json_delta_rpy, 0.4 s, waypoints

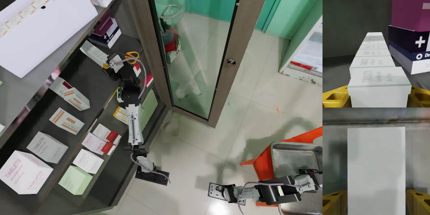R 165 -637 33, 9 -43 -90, -99 -17 -2, 61. L 451 469 528, 49 87 5, 87 -49 -1, 40. Camera -14 -2 1273, 34 20 -92, 23 -97 -13

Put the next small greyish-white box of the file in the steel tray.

{"right": {"position": {"x": 1.9, "y": -0.4, "z": 13.1}, "rotation": {"roll": -0.4, "pitch": -0.6, "yaw": 0.4}}, "left": {"position": {"x": 0.1, "y": -10.8, "z": 4.1}, "rotation": {"roll": 1.5, "pitch": -0.8, "yaw": -1.0}, "grip": 0.00}}
